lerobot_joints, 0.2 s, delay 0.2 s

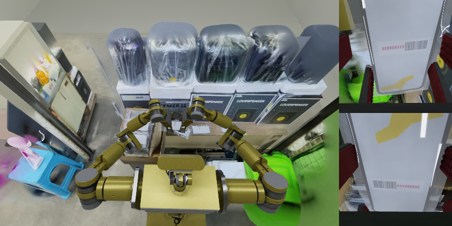R joints -30 104 -149 87 49 -106 -7, 451 -18 343, 10 25 -96, -99 6 -8, 74. L joints -143 -108 143 -95 -40 116 -165, 442 33 358, 14 -27 -95, 99 -4 15, 81. Camera -128 23 1432, 53 3 -85, 2 -100 -2
{"right_j1.pos": -30.4, "right_j2.pos": 103.9, "right_j3.pos": -149.4, "right_j4.pos": 86.6, "right_j5.pos": 49.0, "right_j6.pos": -105.5, "right_j7.pos": -7.0, "right_grip.pos": 90, "left_j1.pos": -143.4, "left_j2.pos": -107.7, "left_j3.pos": 143.0, "left_j4.pos": -95.1, "left_j5.pos": -39.7, "left_j6.pos": 115.7, "left_j7.pos": -165.4, "left_grip.pos": 97}

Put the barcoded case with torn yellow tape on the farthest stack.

{"right_j1.pos": -29.8, "right_j2.pos": 104.3, "right_j3.pos": -149.9, "right_j4.pos": 86.9, "right_j5.pos": 49.5, "right_j6.pos": -106.0, "right_j7.pos": -6.0, "right_grip.pos": 76, "left_j1.pos": -143.4, "left_j2.pos": -107.7, "left_j3.pos": 143.1, "left_j4.pos": -94.6, "left_j5.pos": -39.7, "left_j6.pos": 115.5, "left_j7.pos": -165.1, "left_grip.pos": 100}
